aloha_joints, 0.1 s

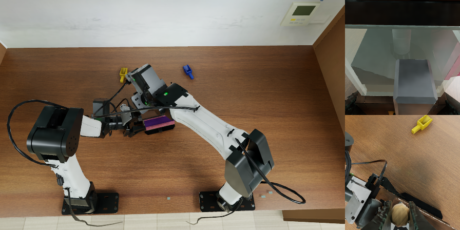R joints 42 97 82 -35 1 2, 343 60 213, 49 42 -76, 64 -76 0, 16. L joints -6 112 36 26 62 46, 321 69 41, 22 -91 -36, -97 -24 0, 64. Camera -46 -36 878, 43 -2 -90, -2 -100 2
[-0.108, 1.959, 0.637, 0.449, 1.076, 0.811, 0.68, 0.731, 1.686, 1.433, -0.608, 0.024, 0.033, 0.17]

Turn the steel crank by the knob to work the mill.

[-0.111, 1.962, 0.641, 0.443, 1.084, 0.815, 0.25, 0.664, 1.722, 1.478, -0.617, -0.027, -0.027, 0.10]
